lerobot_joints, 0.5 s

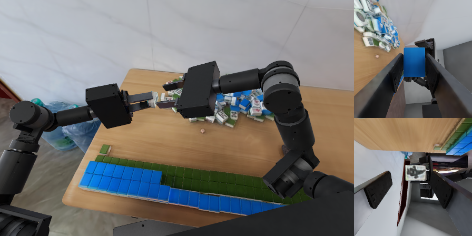R joints 137 -94 57 104 42 -80 -10, 517 -56 219, 41 79 -46, -90 42 -9, 62. L joints -115 -98 112 -84 -85 63 -15, 527 -7 200, 6 -100 3, -12 3 99, 31. Torso joints 467. Base. Head -12 52. Camera 149 -17 589, 60 -13 -79, -20 -98 1
{"right_j1.pos": 137.4, "right_j2.pos": -94.1, "right_j3.pos": 57.4, "right_j4.pos": 104.0, "right_j5.pos": 41.8, "right_j6.pos": -80.1, "right_j7.pos": -10.2, "right_grip.pos": 72, "left_j1.pos": -115.0, "left_j2.pos": -97.6, "left_j3.pos": 112.1, "left_j4.pos": -83.8, "left_j5.pos": -84.8, "left_j6.pos": 63.2, "left_j7.pos": -14.6, "left_grip.pos": 36, "t1.pos": 467.1, "forward.pos": 0.0, "left.pos": 0.0, "turn_left.pos": 0.0, "pan.pos": -12.0, "tilt.pos": 51.9}

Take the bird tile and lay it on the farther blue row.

{"right_j1.pos": 138.5, "right_j2.pos": -91.1, "right_j3.pos": 60.6, "right_j4.pos": 109.7, "right_j5.pos": 45.4, "right_j6.pos": -85.2, "right_j7.pos": -8.3, "right_grip.pos": 72, "left_j1.pos": -120.9, "left_j2.pos": -94.1, "left_j3.pos": 117.5, "left_j4.pos": -79.8, "left_j5.pos": -86.9, "left_j6.pos": 72.6, "left_j7.pos": 2.0, "left_grip.pos": 31, "t1.pos": 467.1, "forward.pos": -0.2, "left.pos": 0.0, "turn_left.pos": 0.0, "pan.pos": -12.0, "tilt.pos": 51.8}
